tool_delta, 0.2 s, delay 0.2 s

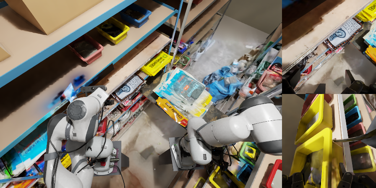R 532 1129 -28, 3 53 -85, -48 75 45, 60. L -234 761 345, -1 87 49, 100 -3 6, 88. Camera 1198, -1 89 46, 100 1 0

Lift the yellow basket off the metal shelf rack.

R504505500498500502446
